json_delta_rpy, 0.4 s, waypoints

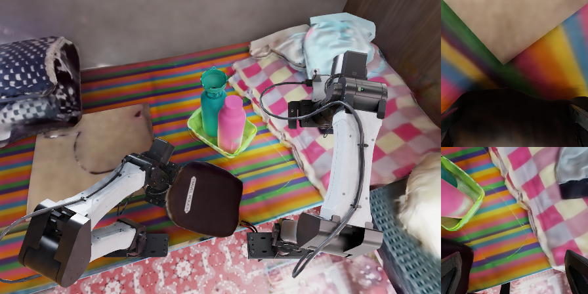R 278 -271 320, 47 1 -88, 1 -100 0, 98. L 185 142 49, 15 -12 -98, 92 -34 19, 98. Camera -118 -21 847, 50 -2 -86, 0 -100 2

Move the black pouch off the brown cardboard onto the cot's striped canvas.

{"right": {"position": {"x": 0.1, "y": 0.0, "z": 0.1}}, "left": {"position": {"x": 0.4, "y": -6.3, "z": 2.0}, "rotation": {"roll": -1.1, "pitch": 0.0, "yaw": 2.6}}}
